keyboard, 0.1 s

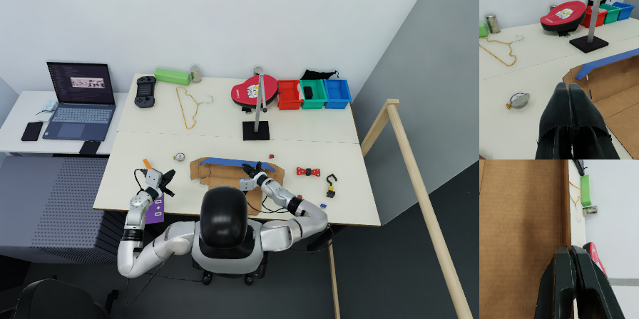R 25 965 516, -63 28 72, 4 -92 39, 3. L -248 892 450, 50 21 84, 86 -3 -50, 0. Camera 1072, 1 87 49, 100 -1 0

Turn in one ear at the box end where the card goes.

R> a1 f1 s7 i4 x3
